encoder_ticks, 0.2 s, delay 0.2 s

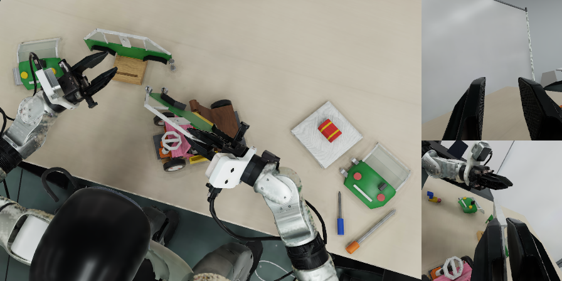R joints -37 -66 12 -29 51 1 41, 243 -19 277, 18 98 -3, 82 -13 55, 7. L joints -11 76 -17 -7 -74 -37 -26, 316 173 269, 67 -63 40, -63 -76 -14, 30. Camera 55 -128 928, 28 11 -95, 36 -93 0
1626,1297,2187,1722,2631,2064,2515,7,1918,2912,1860,1965,1201,1630,1751,30

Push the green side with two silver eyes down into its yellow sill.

1631,1290,2182,1724,2638,2070,2514,0,1918,2912,1860,1965,1201,1630,1751,30
